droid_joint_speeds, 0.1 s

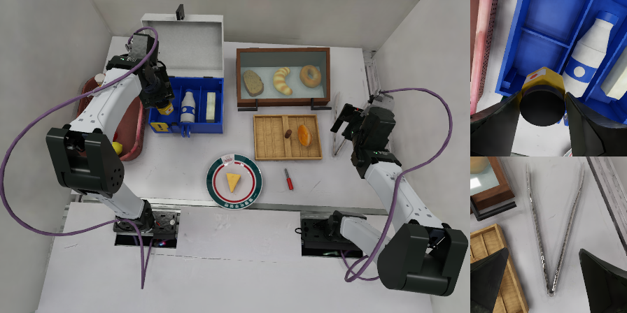R joints -4 68 33 3 11 9, 341 -360 132, 82 -26 -52, -31 -95 -2, 85. L joints -6 100 84 -49 -8 -27, 390 281 145, 40 12 -91, 39 -92 5, 48. Camera -26 25 839, 31 0 -95, 5 -100 2

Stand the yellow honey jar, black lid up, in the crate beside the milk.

[-0.05, 0.08, -0.03, 0.02, 0.01, -0.01, 0.00, -0.01, 0.01, 0.02, 0.00, -0.01, 0.00, 0.95]
